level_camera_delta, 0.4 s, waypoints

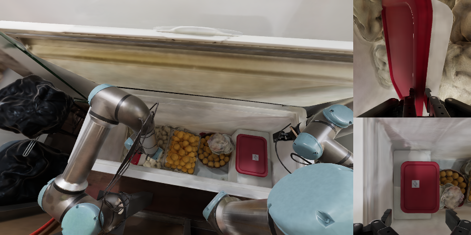R 470 796 178, -2 100 -4, -99 -1 17, 88. L -353 1203 227, -30 91 -30, 94 22 -27, 20. Camera 1456, -6 92 38, 100 7 0

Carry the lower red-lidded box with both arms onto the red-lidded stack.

R500500500 L589472490490495527481
